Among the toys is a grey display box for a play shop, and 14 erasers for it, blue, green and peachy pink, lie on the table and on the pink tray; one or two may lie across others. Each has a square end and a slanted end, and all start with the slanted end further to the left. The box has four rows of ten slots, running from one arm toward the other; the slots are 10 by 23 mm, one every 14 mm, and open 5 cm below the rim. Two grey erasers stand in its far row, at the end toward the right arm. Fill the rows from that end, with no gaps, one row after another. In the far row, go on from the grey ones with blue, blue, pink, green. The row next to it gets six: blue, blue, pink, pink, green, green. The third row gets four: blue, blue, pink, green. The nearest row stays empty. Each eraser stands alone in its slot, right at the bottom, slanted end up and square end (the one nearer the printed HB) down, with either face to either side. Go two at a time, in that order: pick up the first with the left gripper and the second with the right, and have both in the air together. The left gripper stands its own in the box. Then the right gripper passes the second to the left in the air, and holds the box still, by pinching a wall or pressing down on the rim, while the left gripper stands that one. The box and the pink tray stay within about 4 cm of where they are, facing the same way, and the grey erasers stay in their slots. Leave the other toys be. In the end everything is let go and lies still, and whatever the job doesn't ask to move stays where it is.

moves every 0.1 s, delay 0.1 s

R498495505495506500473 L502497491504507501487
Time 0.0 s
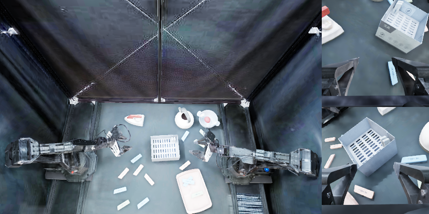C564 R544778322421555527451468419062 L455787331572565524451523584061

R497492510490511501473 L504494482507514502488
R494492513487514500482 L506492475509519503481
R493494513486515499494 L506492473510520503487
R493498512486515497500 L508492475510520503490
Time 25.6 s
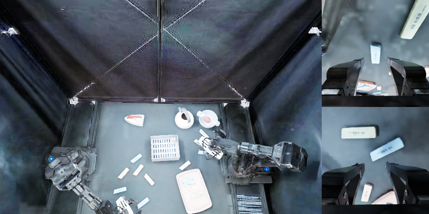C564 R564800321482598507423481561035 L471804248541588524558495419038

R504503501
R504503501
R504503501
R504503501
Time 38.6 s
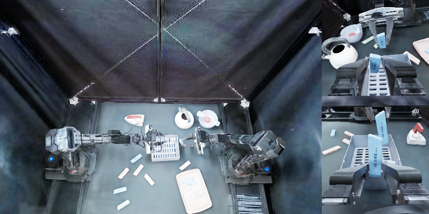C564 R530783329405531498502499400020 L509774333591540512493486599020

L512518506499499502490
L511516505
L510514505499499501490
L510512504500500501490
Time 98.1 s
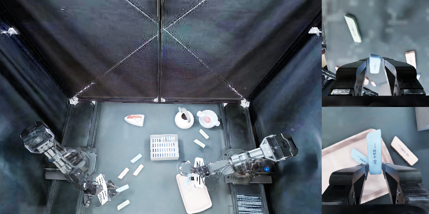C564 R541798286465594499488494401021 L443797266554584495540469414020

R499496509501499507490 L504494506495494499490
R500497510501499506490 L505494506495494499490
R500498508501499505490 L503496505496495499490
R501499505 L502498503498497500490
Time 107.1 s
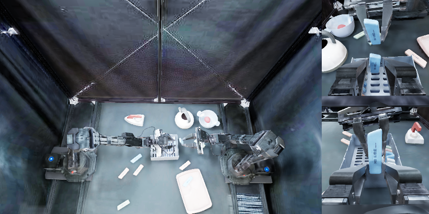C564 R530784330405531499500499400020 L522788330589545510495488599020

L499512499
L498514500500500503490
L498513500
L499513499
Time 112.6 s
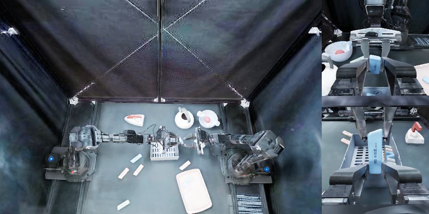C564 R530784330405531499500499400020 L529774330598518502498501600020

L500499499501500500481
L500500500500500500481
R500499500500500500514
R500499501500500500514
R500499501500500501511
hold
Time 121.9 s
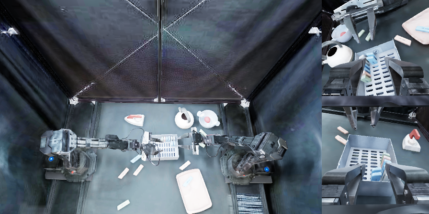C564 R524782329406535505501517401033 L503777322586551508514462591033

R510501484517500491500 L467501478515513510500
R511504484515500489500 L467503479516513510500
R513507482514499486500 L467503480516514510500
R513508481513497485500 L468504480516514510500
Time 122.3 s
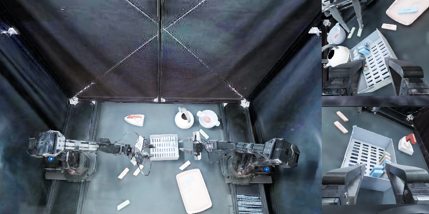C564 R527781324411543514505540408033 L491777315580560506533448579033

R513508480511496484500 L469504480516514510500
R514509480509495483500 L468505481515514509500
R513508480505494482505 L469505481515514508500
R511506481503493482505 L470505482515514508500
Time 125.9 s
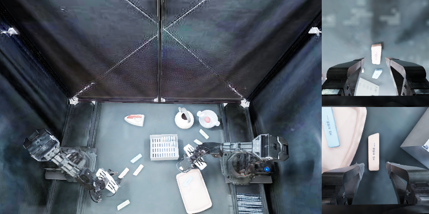C564 R541804305473595487560507420037 L442804287538588528576488436038

hold
hold
hold
hold
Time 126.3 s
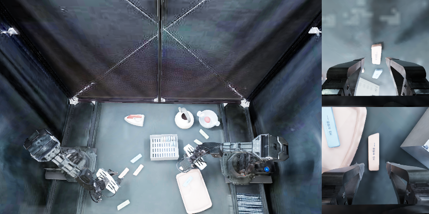C564 R541804305473595487560507420037 L442805287538588528575488435038

hold
hold
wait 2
R500504500499501499500 L500504500501500502500
R498507500499500498500 L501507499502500503500
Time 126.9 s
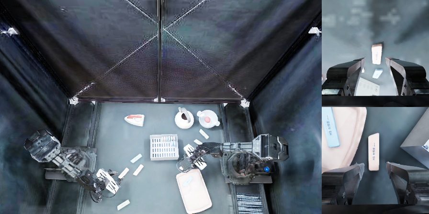C564 R541804305473595487560506420037 L442805286538588529575489435038

R499510500499500497500 L500510500503500504500
R500511500499500496500 L499512501504500504500
R500512500499501496500 L498513502504500505500
R500513500499501495500 L498512503504500505500
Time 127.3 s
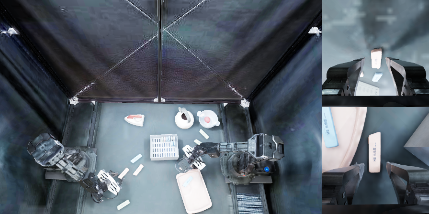C564 R541808304477596486561503420037 L442808286534588533576495435038

R501511500499501496500 L498510503503500504500
R503510500499500496500 L497509503503500503500
R502505500 L498506502
R502503499 L498503503
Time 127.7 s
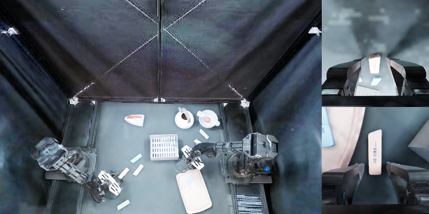C564 R541811304481597485560500420037 L442811287530588536576500435038

R502502500500500499463 L498503502500500501461
R503502499500500499463 L498503502500500501461
R503503499500501499477 L498503501500500501475
R504503499500500499480 L497502503500500501480
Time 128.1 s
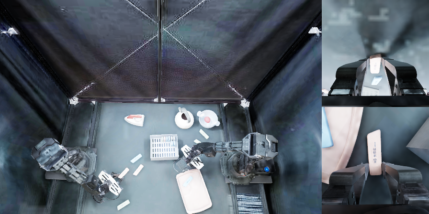C564 R540811305481597485560500420021 L442811287531588537576501435020

R503502499500500499480 L496502503500500501480
R503502499500500499480 L497502502500500501481
R503495499500500502490 L498495501498500499490
R502487499501500505490 L499488501496500497490
R501481500502500507490 L499483501494500495490
R498477500502500508490 L498482502494500494490
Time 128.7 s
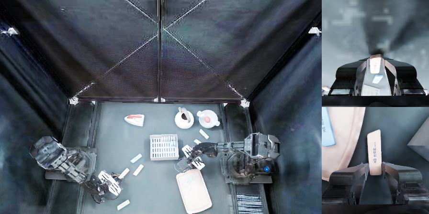C564 R541810305479597486560501420021 L443809286533588533576496435020

R497472502504501512490 L502480504491496492490
R497467504506502516490 L506477505487492491490
R496462505508502520490 L509475507485489490490
R495461505509502521490 L509475508484488489490
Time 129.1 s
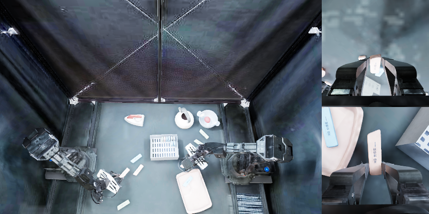C564 R540800306465593492558515420021 L445800285541588524577480440020

R496473503506501515490 L505485506490492493490
R498487501503500507490 L501495505496496497490
R500496500 L497502504
L497502504
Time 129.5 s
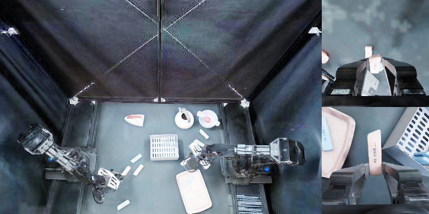C564 R540792307451587498554528421021 L448795286547586518580467450020

R499498499 L497502503
R498498499 L497502504
R499499499 L498502503
L499501502
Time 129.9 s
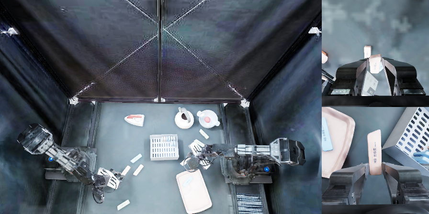C564 R539792307451587498553529420021 L447795286547587518580467450020

L499501502
hold
hold
hold
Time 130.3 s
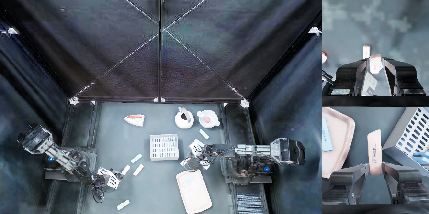C564 R539792307451587498553529420021 L447795287546587518580468450020

hold
R499491503502502507490 L506491501494496496490
R497481507506503515490 L512482502488492492490
R495479512508505519490 L516476504485488490490
R494482514508505519490 L516475504484487489490
R494488514507506519490 L519473503484487489490
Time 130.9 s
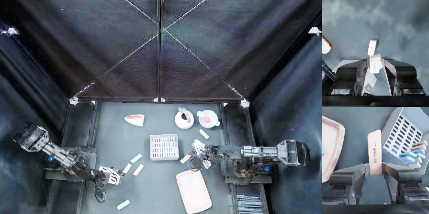C564 R538786310437577506543542420021 L450790288552584512581455463020

R495492514506506520490 L522471503484487488490
R494494514503505521490 L526471504484487488490
R494495515501505521490 L527473505484486489490
R494496518496505520490 L527476506483486490490
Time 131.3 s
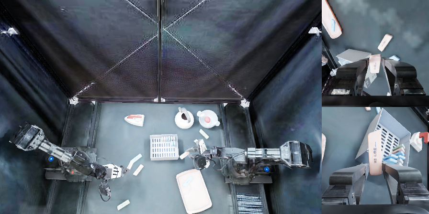C564 R536782314420558516524555420020 L457782291561579507579440486020

R494498519493505519490 L526478505483486491490
R495500517490503517490 L527480506483486491490
R495500515487503516490 L527482507483486491490
R496499514484502514490 L528483508482486491490
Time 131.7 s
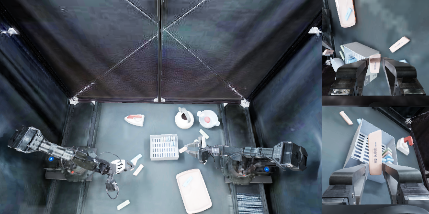C564 R534781321410539517506550414020 L464777294567574503573433512020

R497500512483501513490 L529484509482486491490
R498501511482500512490 L529484511483486491490
R497501510481499511490 L530484512483486491490
R497502510480498510490 L530484513483486491490
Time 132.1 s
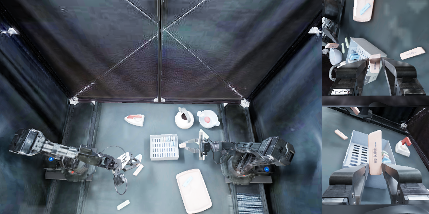C564 R533781325405528512498533406020 L471774298572569502564432535020

R496502510480498509490 L529484514482486491490
R496504510480497509490 L529484514482487490490
R496506510480497508490 L529484515482487489490
R497503508487498506490 L529483515482487489490
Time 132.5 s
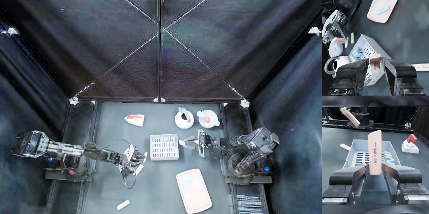C564 R532783328402519503498504400020 L480771304579562501548438561020

R499501504494499503490 L528483516482487489490
L528483517482487489490
L527484519482487488490
R499499502 L527485519483488488490
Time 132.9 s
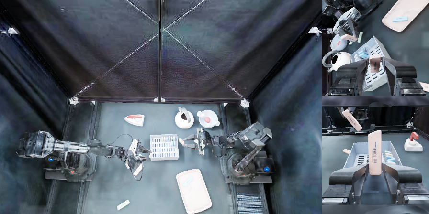C564 R532784329401515500499496400020 L488769310584554503530449580020

L527486520483489488490
L528488520484490488490
L528491521485490489490
L531497522485490490490
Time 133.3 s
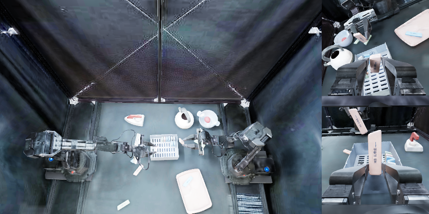C564 R531783329401515500500496400020 L496768317589545505512465593020

L533503524485490491490
L528501520489492493490
L526506516491494495490
L525512514492495497490
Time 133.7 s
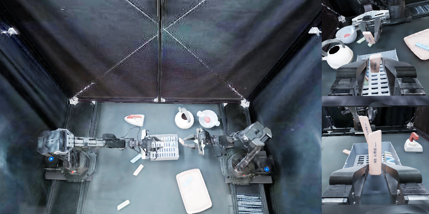C564 R531783330401515500499496400020 L504772324591541509499480598020

L522517511495496499490
L518516509498498500490
L514509505499499500490
L512505504
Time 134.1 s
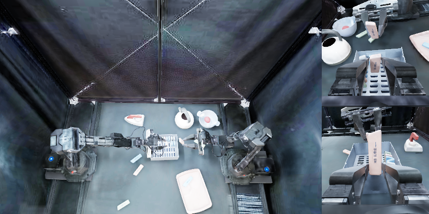C564 R531783330401515500499496400020 L509781328589544510495487599020

L511503503500500499490
L510502504500500499490
L509499504
L509498503501500499490
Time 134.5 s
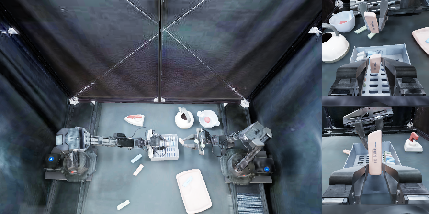C564 R531783330401515500499496400020 L511787329588546510495487599020

L509496503
L509496502501500499490
L509496502
L508496502
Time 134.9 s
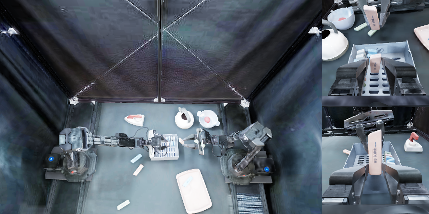C564 R531783330401515500499496400020 L512789329587548510495488599020

L507494502
L507491501
L506491502
L505491501
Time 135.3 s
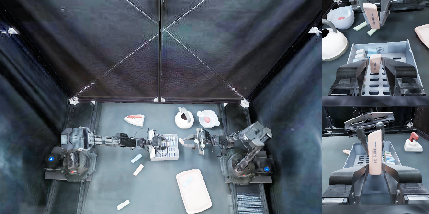C564 R531783330401515500499496400020 L512790329587548510495488599020

L505492500
L505492501
L505491501
L504493501
L502496500
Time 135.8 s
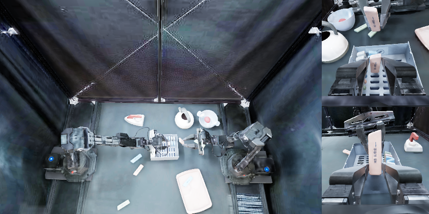C564 R531783330401515500499496400020 L513789330588547510495487599020

L501497500
L501498500
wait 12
L500500500
L501501500
L501503500
L500504500
L500507500
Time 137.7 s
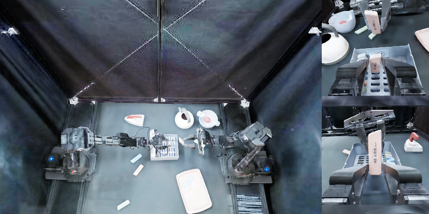C564 R531783330401515500499496400020 L514788330588546510495487599020

L499509499499500502490
L498510499
L498511499
L499511500
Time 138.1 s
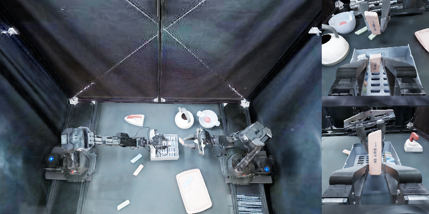C564 R531783330401515500499496400020 L514788330589545510495487599020

L499512500
L499512500
L499510500
L499510500
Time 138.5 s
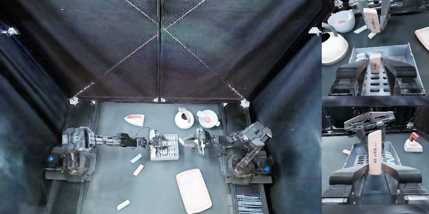C564 R531783330401515500499496400020 L514789330588546510496487599020

L500510500
L500511500
L499510500
L499509500
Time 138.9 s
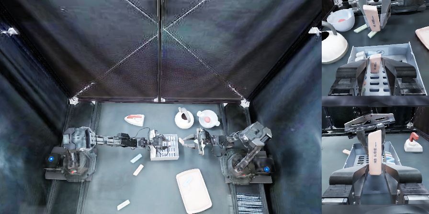C564 R531783330401515500499496400020 L514790330588546510495487599020

L499508500
L499508500
L499508500
L499507500
L499507500
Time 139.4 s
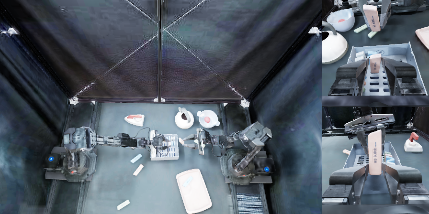C564 R531783330401515500499496400020 L515791330588546510495487599020

L498507500
L498508500
L497507500
L497507500
L498506500
L498506500
L498506500
L498505500
L498506500
L498504500
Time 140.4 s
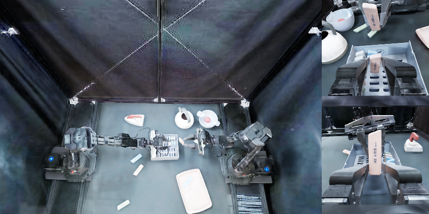C564 R531783330401515500499496400020 L515792330588546510495487599020

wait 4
L499498500
hold
L500498501
L500498500
L500497500
L500498500
hold
L501497500
L501497500
hold
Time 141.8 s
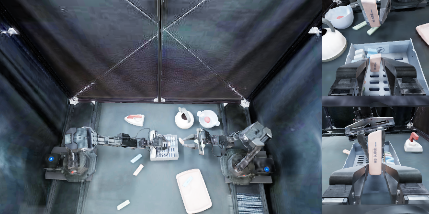C564 R531783330401515500499496400020 L514793330588547510496487599020

hold
hold
L500500500500500500514
L500501500500500500510
L501499500500500500507
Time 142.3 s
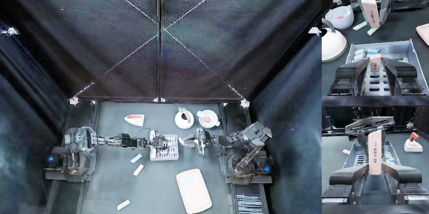C564 R531783330401515500499496400020 L514793330588547510496487599021

hold
hold
hold
L501492500501500498500
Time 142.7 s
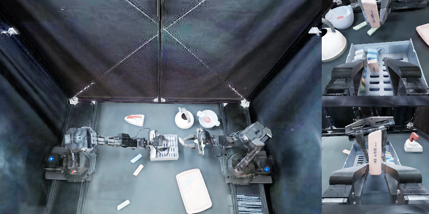C564 R531783330401515500499496400020 L514793330588547510495487599029

L500485501501500497500
L500479500501500496500
L500478499501500496500
L503480499498501491500
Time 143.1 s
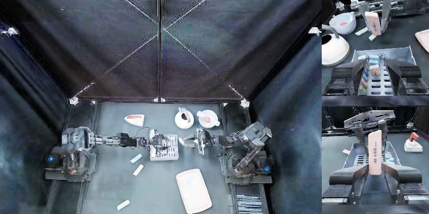C564 R531783330401515500499496400020 L515787330589543511495487599029

L508480500496501486500
L511479501494502483507
L510481503493502483507
L512487503492504485508
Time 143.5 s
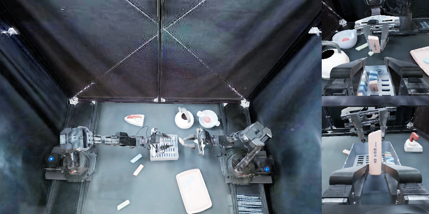C564 R531783330401515500499496400020 L518777329596527507495493600033

L514489503492504485505
L516494504496503490500
L516498503499502494500
L515500503
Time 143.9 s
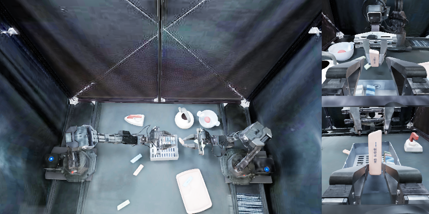C564 R531783330401515500499496400020 L522773330599512502498502600039

L510502502
L509503502
L509504501500501500500
L510505501
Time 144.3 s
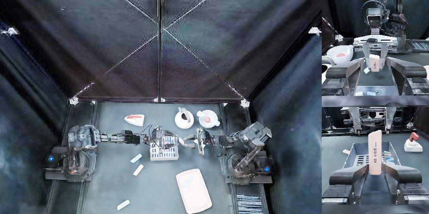C564 R531783330401515500499496400020 L525772330599510501499502600039

L511504501501500499500
L510504502
L507504501
L505503499
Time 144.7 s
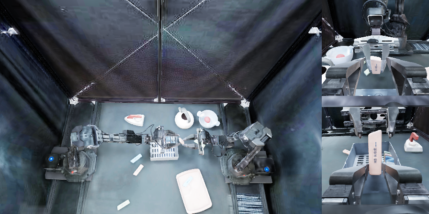C564 R531783330401515500499496400020 L527772331600509501499502600039

L504504499
L504503499
L503504498
L503503498
L503502498
